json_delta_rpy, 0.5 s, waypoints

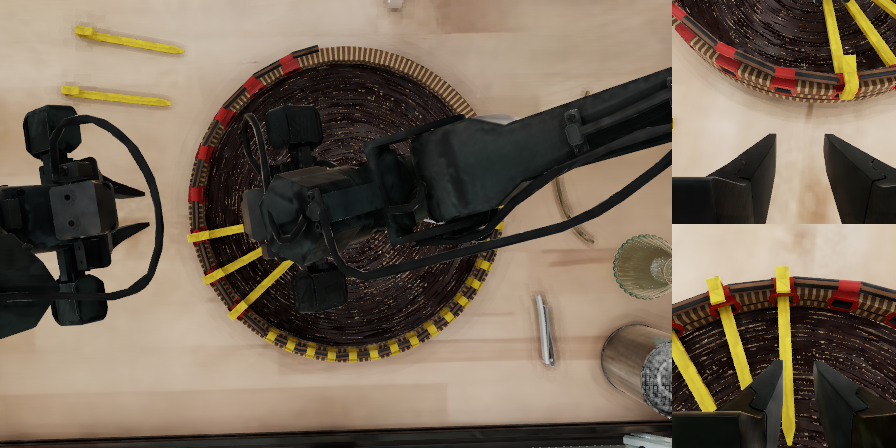R -121 63 63, -9 66 -75, 99 13 0, 15. L -112 185 76, 7 -57 -82, -99 -12 0, 25. Camera -127 -4 701, 0 -1 -100, -2 -100 1

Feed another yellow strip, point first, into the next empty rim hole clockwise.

{"right": {"position": {"x": 18.3, "y": 17.1, "z": -1.6}, "rotation": {"roll": -3.9, "pitch": -0.5, "yaw": -12.1}, "grip": 0.27}, "left": {"position": {"x": 126.1, "y": 66.9, "z": -29.8}, "rotation": {"roll": -3.7, "pitch": -0.5, "yaw": -15.2}, "grip": 0.38}}
